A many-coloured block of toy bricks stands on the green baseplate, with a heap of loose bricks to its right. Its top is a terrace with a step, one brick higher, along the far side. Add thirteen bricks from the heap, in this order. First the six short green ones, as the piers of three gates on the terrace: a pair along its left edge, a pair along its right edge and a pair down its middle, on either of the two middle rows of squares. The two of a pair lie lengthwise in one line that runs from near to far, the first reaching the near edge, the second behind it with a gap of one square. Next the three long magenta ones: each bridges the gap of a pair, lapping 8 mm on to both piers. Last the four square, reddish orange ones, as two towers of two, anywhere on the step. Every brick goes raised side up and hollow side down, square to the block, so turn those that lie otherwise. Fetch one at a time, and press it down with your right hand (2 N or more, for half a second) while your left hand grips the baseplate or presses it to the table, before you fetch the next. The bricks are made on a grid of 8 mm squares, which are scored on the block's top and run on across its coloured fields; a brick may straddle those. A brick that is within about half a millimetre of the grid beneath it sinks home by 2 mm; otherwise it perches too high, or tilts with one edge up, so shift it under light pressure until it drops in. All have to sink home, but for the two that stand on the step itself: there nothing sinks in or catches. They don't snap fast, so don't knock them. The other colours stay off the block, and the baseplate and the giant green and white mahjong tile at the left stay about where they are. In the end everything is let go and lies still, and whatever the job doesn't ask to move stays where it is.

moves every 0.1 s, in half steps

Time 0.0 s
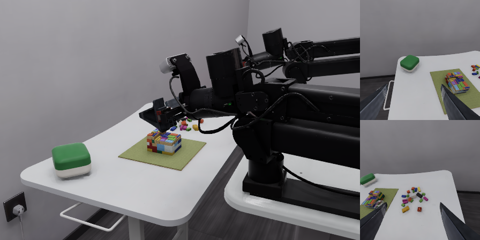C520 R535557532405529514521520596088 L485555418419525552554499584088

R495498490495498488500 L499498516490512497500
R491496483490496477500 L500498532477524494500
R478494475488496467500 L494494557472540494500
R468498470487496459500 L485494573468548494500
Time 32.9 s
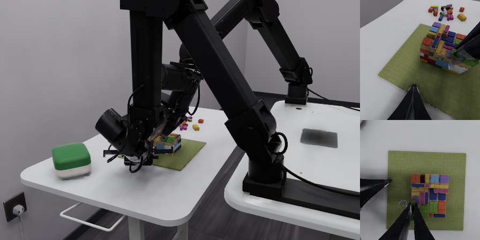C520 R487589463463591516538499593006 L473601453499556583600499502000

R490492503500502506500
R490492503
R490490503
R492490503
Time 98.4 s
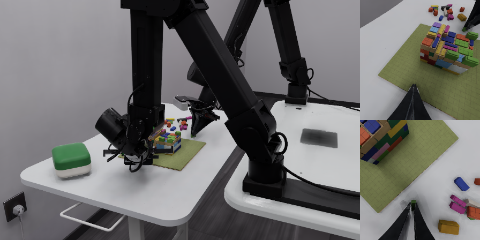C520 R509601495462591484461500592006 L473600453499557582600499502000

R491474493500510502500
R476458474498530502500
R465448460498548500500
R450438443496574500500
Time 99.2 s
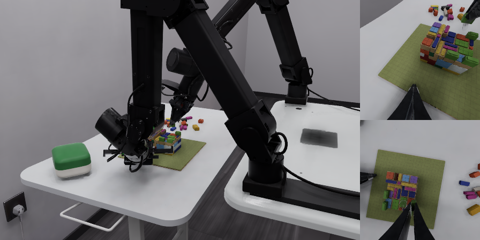C520 R492585476459591511527501596006 L473600453499557582600499502000

R492512495502536498500
R496516504502518500500
R496514506502508502500
R496508504
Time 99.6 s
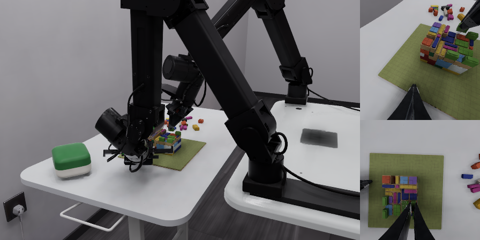C520 R492588476462591515537500593006 L473600453499557582600499502000

R496506504
R496502504
R496500504
R498498506
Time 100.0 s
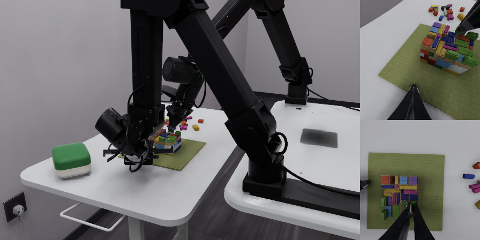C520 R492589476462591515537500593006 L473600453499557582600499502000

R496498506
R496498506
R498496504
hold
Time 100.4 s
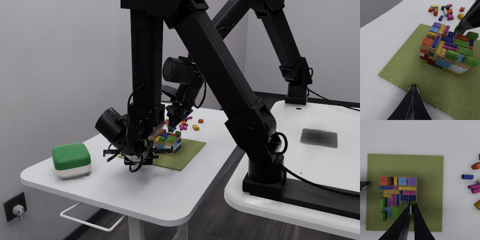C520 R492589476461591516538500592006 L473600453499557582600499502000

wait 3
R500500500 L500506500
R500504500 L498514498
R500506500 L500518496498498498500
R500506500 L504518494496498498500
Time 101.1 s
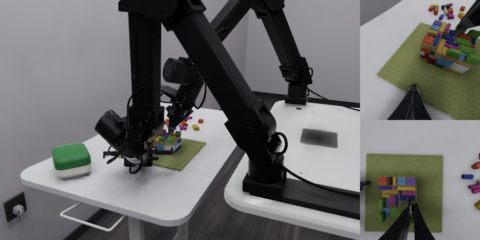C520 R492589476461591516538500592006 L473601453499556583600499502000

R500508500 L505522490492496497500
R500508500 L507528485490494495500
R502512502 L507528485489494493500
R506518502502500496500 L507526485489496493500
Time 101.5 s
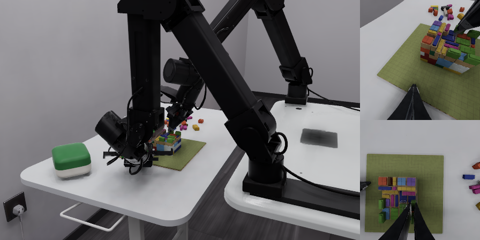C520 R492590476461590516538500592006 L473601453499555583600499502000

R512522503503498492500 L507526485488496495500
R518526505503498490500 L507526485488496495500
R518524503501498490500 L507526485488494495500
R518522503501498490500 L507526485488494495500
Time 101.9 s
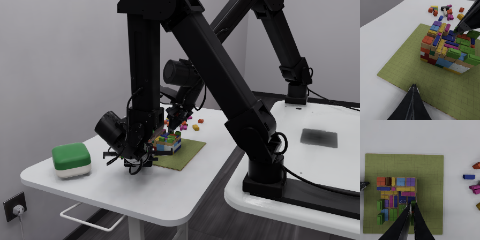C520 R492590476461590517538500592006 L473601453499555583600499502000

R518522503501498490500 L505524486488494495500
R518522503501498490500 L503522488490496495500
R518522503501498490500 L501514492492496499500
R518522503501498490500 L500504496496498500500
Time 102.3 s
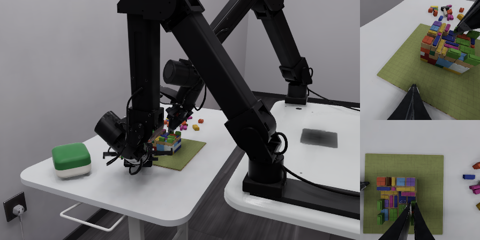C520 R492590476461590517538500592006 L473601453499555583600499502000

R510512501502498494500 L498498498498498500500
R500502498500500500500 L498492498498500500500
R496498498 L500492498
R496496498500500502500 L498490500
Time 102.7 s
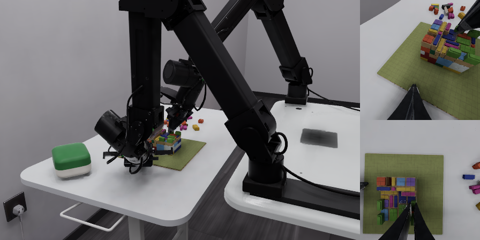C520 R492590476461590517538499592006 L473601453499557582600498503000

R496498498 L498490502
R496498498 L498490502
R496498498 L496490504
R496498498 L496490504
R496498498 L496490504
R496498498 L496490504
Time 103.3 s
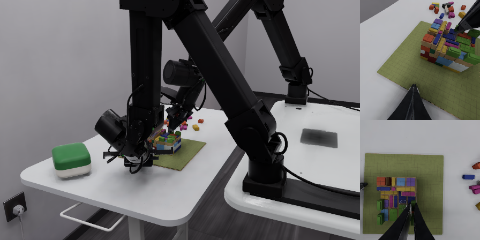C520 R492590476461590517538499592006 L473601452499558581600497503000

R496498498 L498492504
L498492504
L498492504
L498492504
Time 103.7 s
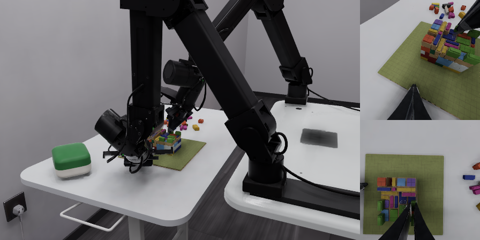C520 R491590476460590517538499592006 L473601452499558582600498503000

L498494504
L500496504
hold
hold
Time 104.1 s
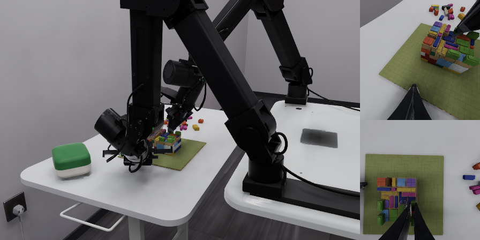C520 R491590476460590517538499592006 L473600453499557582600499503000

hold
hold
R500498500500500500514
R500498500500500500514
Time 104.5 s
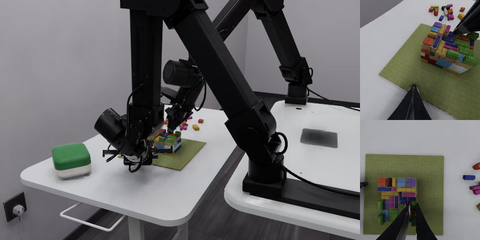C520 R491590476460590517538500592014 L473600453499557582600499502000

R500492500500500500509
R500488500
R500480500
R502476502
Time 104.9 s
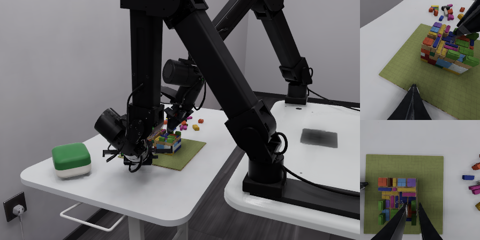C520 R491589476461590517538499592019 L473600453499557582600499502000

R503474508498508498500
R505474514498516498500
R512484533496542494500
R518492551493562490500
